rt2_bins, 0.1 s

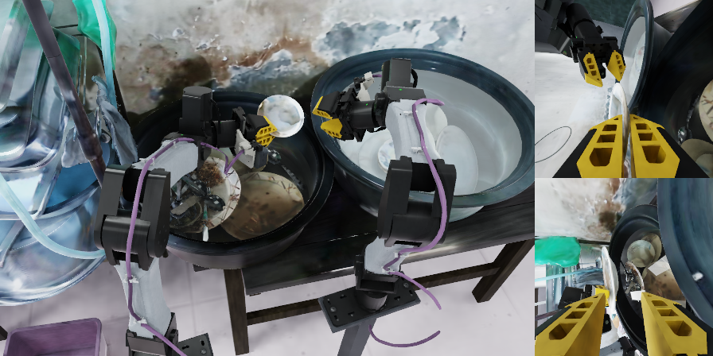R 327 -231 265, 65 61 -45, -21 -43 -88, 39. L 336 -116 250, -1 -98 -20, -18 20 -96, 4. Camera -362 129 945, 62 -21 -76, -32 -95 0

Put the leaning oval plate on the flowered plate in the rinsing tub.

0 129 127 126 128 129 128 147 128 130 129 128 128 129 255
